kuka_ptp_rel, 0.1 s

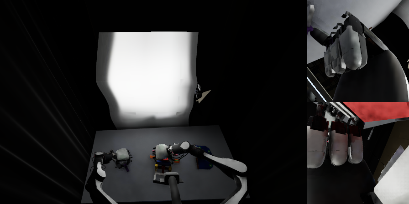R joints -16 -69 64 -114 35 26, 390 -18 161, -25 4 -97, -21 -98 1, 71, tips 26 124 76, 31 27 84, 25 75 10, 40 75 -2, 55 74 -17. L joints 63 -78 123 56 -78 5, 419 277 15, -62 -35 -71, 48 -88 1, 23, tips 35 -99 69, 35 -48 71, 16 -73 11, 31 -72 -3, 44 -72 -18. Camera -56 55 1193, 70 -2 -71, -4 -100 -2

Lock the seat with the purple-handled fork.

R: PTP_REL {A1 -0.42, A2 0.01, A3 -0.07, A4 0.61, A5 -0.27, A6 -0.70}
R: GRIP(26.3)
L: PTP_REL {A1 -0.07, A2 0.06, A3 -0.07, A4 0.05, A5 0.05, A6 -0.02}
L: GRIP(30.4)
